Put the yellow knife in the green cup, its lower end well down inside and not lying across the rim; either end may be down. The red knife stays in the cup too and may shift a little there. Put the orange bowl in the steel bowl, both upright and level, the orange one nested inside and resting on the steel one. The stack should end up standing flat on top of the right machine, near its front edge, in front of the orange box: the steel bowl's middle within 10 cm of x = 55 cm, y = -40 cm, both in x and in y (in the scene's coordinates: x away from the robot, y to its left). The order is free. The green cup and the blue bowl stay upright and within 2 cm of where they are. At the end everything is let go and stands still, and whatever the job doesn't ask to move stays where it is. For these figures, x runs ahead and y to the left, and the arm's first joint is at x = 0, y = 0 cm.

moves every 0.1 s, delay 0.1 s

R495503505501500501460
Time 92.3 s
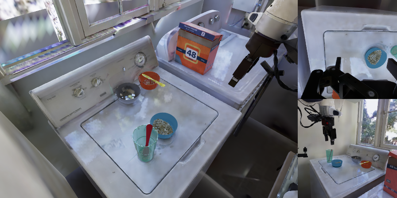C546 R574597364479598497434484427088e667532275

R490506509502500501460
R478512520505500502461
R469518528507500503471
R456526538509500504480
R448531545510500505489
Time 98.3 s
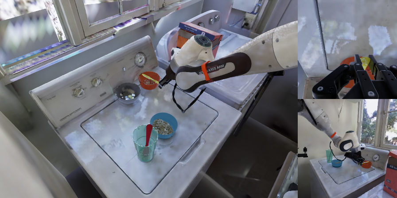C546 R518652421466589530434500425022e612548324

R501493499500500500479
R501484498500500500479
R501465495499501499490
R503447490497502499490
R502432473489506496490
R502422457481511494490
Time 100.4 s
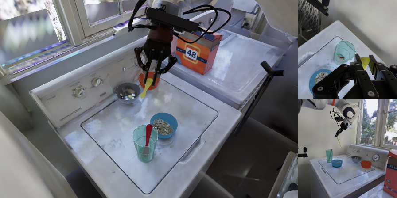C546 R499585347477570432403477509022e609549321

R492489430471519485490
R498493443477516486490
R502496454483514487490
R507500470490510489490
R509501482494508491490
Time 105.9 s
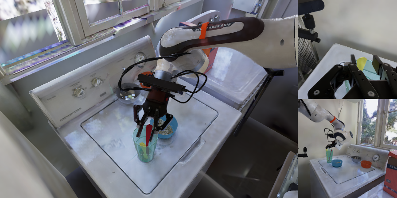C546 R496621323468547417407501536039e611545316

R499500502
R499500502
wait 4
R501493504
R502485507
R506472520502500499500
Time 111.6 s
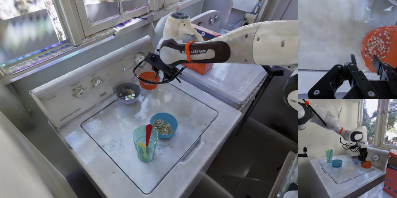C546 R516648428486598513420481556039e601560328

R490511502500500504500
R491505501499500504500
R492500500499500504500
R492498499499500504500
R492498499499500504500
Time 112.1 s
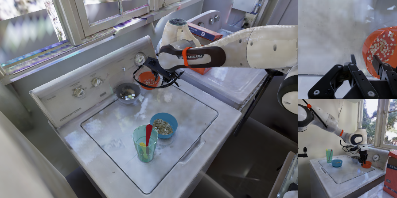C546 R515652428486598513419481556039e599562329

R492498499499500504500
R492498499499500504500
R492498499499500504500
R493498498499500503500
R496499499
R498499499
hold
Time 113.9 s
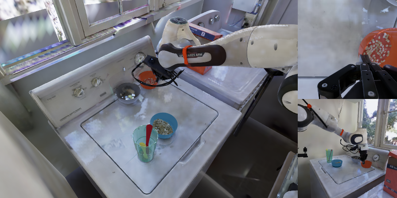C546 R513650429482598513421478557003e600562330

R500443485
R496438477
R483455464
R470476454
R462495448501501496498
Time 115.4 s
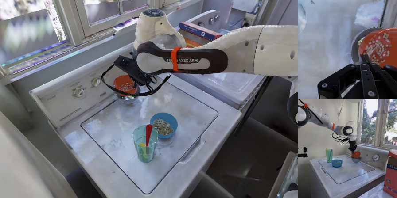C546 R486634399480597510420478556003e594560319

R504499504503501496498
R504500504502501496498
R504500503502501496498
R505500503502501497498
R505500503502501497498
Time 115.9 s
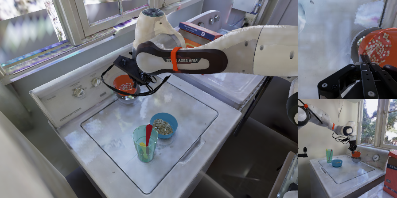C546 R485634399480597510420477556003e594560319

R505500503502501497498
R505500503502501497498
R505500503502501497498
R505500503502501497498
R505500503502501497498
R504500502501501497498
R502500501
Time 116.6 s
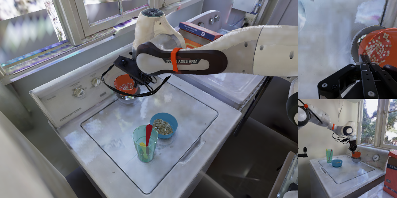C546 R486634400481598512420478556003e594560319

hold
hold
hold
hold
R500506502501500500498
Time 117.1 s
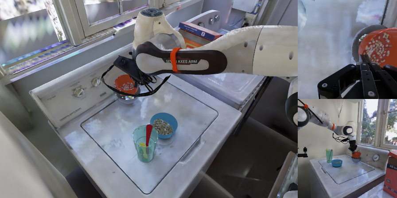C546 R486634400482598512420479556003e594561319

R499512503502500501498
R498522502
R498529502
R499530501
R500527499
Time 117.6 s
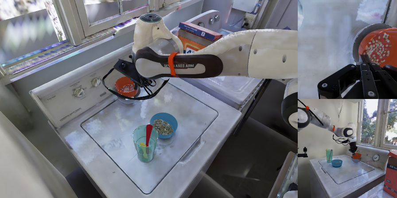C546 R486639401483598512420479556003e593563320

R500520498
R500515497
R500509496
R500505496
R500502496
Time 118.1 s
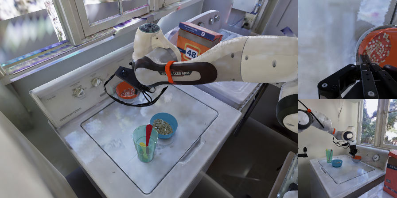C546 R486646402484598513420479556003e591564320

R500501496
R500501496
R500501496
R500501496
R501501496
R502500496
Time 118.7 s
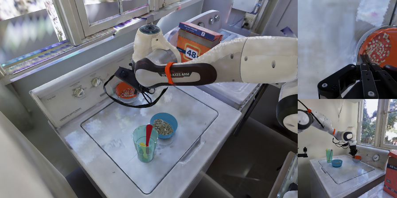C546 R485647402482597514420478556003e591564320

R504499495
R504499496
R503499496
R503499497
R502499497
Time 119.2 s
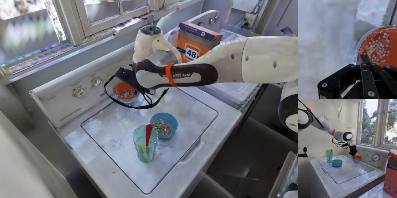C546 R486647401482597514420477556003e592564320

R502499497
R502499497
R502499497
R502499497
R502499497
R501499498
R501499498
hold
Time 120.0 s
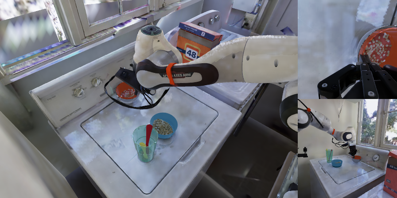C546 R486647401482597514420477556003e592563319

hold
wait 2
R499499500499499501536
R499499500499499501536
R500499500500499501533
R500500501500499500524
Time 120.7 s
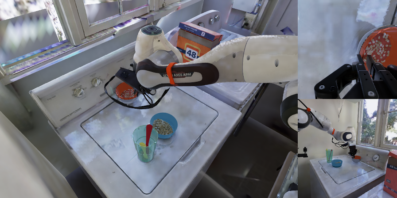C546 R486647401482597513421477556019e592563319

R500500501500499500515
R499500501500499501507
R499505500
R499510500500499500500
R498514499499499499500
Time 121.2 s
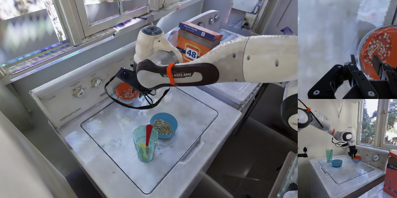C546 R487647400482597513421478557039e592563319

R497516499
R495513501
R494510502
R494507503
R493505504
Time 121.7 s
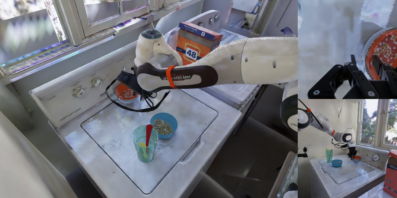C546 R488651399483598512420480557039e592563319

R493504504
R493504504
R493504504
R493504504
R493504504
R494503503
R495501503
R495499503
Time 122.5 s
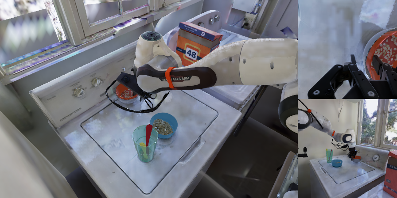C546 R487652399483598512420479556039e591564319

R496498503
R496498503
R496499502
R496499502
R496499502
R496499502
R496499502
R497499502
R498500502
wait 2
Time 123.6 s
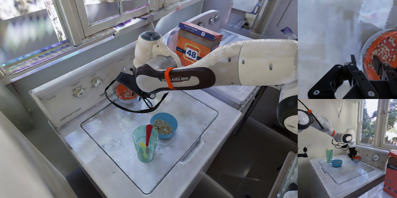C546 R486652400482598513420478556039e591564320

hold
hold
hold
R501500501500500499462
R501500500500500499462
R501500499500500499465
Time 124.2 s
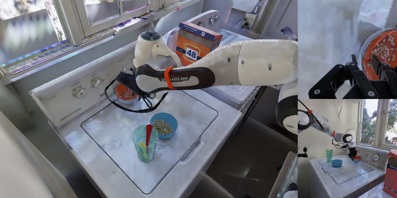C546 R486652400482598513420478556031e591565320

R501500499500500499474
R501499499499500499483
R502499499499500499492
R505493499499500499492
R509485499500500499492
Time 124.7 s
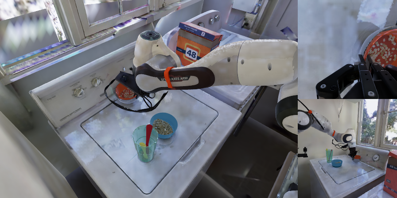C546 R486652401482598513420478556009e591565320

R521471500
R534457500
R559459500
R580466499
R596480496
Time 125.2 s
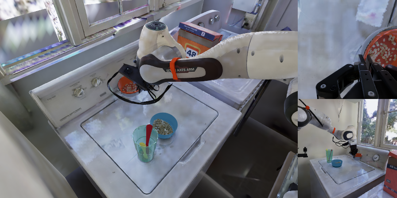C546 R491643404481597513420477556009e595559319

R602490494
R603496491
R602499489
R601498488
R600498488
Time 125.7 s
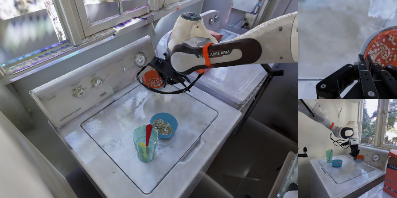C546 R523640408483598512420479557009e612544315

R599497488
R598497488
R597497488
R596497489
R594498490
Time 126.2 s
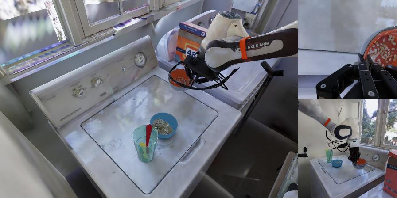C546 R556639410483598512421480557009e630535309

R593498492
R590499497
R588500502
R583501511
R579502519
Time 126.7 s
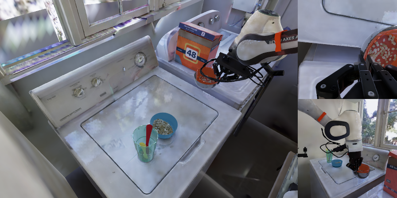C546 R588639414483598512421479557009e643531305

R572504529
R566505536
R560506545
R557508553
R546518549
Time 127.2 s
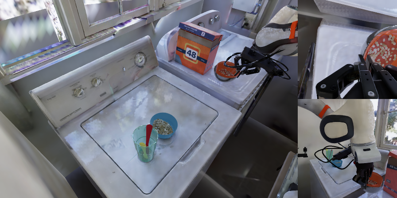C546 R616638427481597514421476556009e646532308

R537528543498499498492
R522534528497499498492
R511534515497500498492
R504528506
R501520502
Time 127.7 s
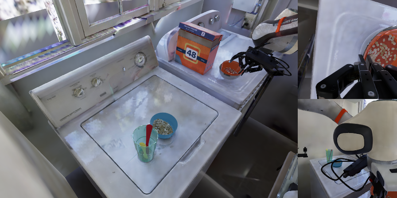C546 R627647440482597513420478556009e638537320

R501511500
R502504500
R503501500
R503501500
R503501500
R503501499
R503501499
R503501499
R503501499
R503501499
R502501499
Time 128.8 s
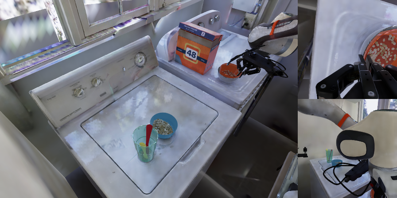C546 R627651440482598512420479556009e635539323

R501501499
R500502498
R500502498
R500502498
R500502498
R500501498
R500501498
R500501498
R500501497
R500501497
R500501497
R500501497
R500501497
R500501497
R500501497500500500530
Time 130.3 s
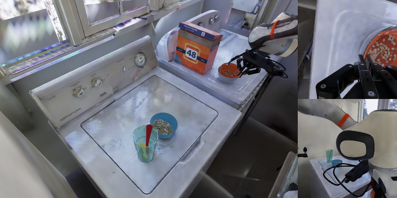C546 R627651441482598512420479556009e635539323

R500501497500500500530
R500500497500500500528
R500499498500500500520
R499497499500499500511
R499497499
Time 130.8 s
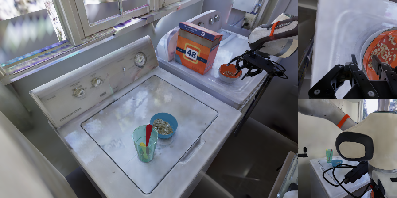C546 R628652440483598512420479556038e635539323

R501489498
R502481497
R504463496
R506448494
R506436493
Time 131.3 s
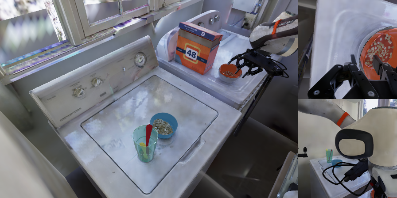C546 R627648441482597514420477555039e637538321

R505430492
R504440493498502499500
R504452493497502498500
R504472494497502497500
R504487495497502496500
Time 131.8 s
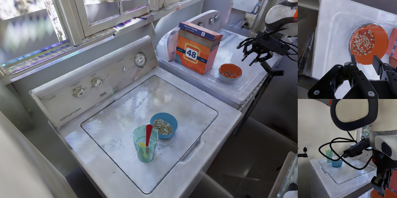C546 R628627440479597515420474554039e644534314

R504495496497502496500
R504498496496502496500
R505498496496502496500
R505498497497502496500
R505497498497502496500
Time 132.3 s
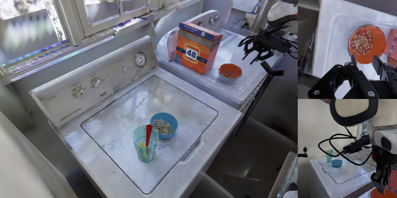C546 R628626439479597514420475554039e644533313

R505497498497502496500
R505497498497502496500
R505497498497502496500
R505497498497502496500
R504497499498502497500
R503498500
R502499501
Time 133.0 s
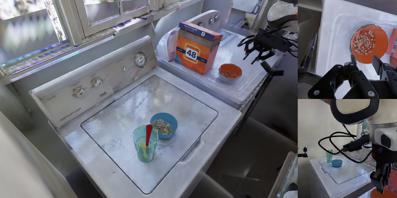C546 R628625439482597513420478555039e644533313

hold
hold
hold
hold
hold
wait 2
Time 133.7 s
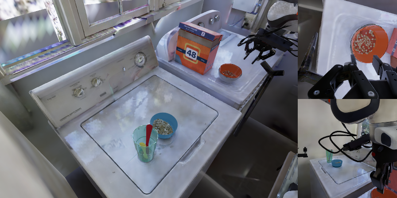C546 R629625439482598513420478556039e644533313

hold
hold
hold
hold
hold
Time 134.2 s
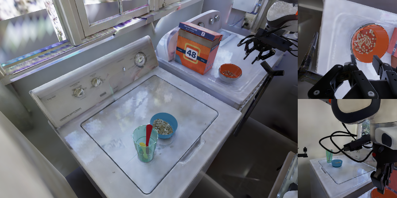C546 R629625439483598513420479556039e644534313

done
